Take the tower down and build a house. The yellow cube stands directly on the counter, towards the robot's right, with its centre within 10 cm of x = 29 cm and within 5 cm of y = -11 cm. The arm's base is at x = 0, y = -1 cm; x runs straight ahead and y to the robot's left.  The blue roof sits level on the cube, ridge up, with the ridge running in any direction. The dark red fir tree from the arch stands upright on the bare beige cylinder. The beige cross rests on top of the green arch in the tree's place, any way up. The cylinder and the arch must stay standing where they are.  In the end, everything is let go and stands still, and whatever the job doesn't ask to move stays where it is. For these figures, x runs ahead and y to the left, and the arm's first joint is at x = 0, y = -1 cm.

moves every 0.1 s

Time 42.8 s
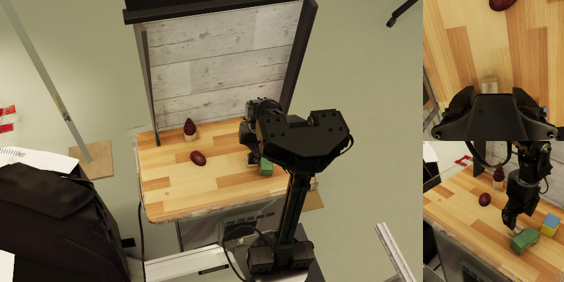C556 R522676361499600503507503400049

R500503499
R499502499
R499502499
hold
R500502499
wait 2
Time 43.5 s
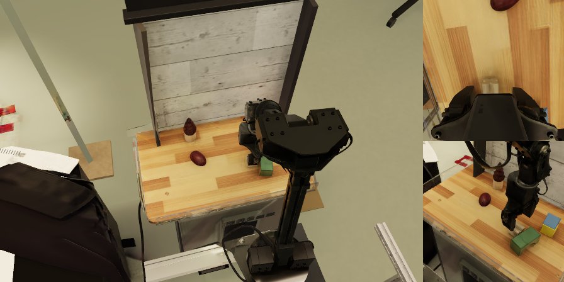C556 R522676361500600503508503400049

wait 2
R500508499500500500492
R500515498500500500492
R500519497499500500495
R500518498
R499514499
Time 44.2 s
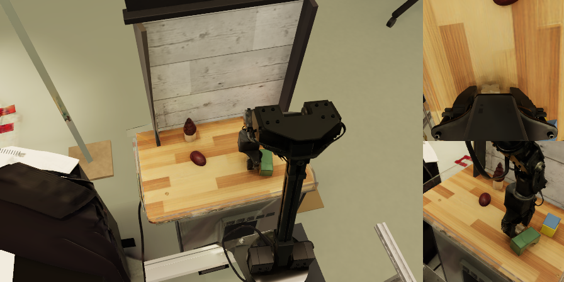C556 R522684361500600503509503400042

R499510499
R499505499499501500474
R500502499499501500474
R500500500500501500486
R499500500500501500492
